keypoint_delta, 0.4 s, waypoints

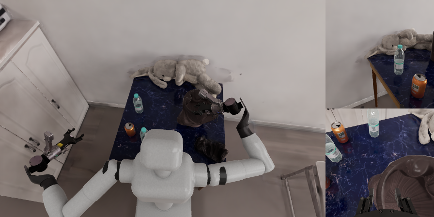R 198 993 625, -68 65 35, 46 0 89, 42. L -541 1026 477, 48 28 83, 86 1 -50, 71. Camera 1263, -1 84 54, 100 1 0

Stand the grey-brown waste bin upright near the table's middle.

R487531504503500502498501495
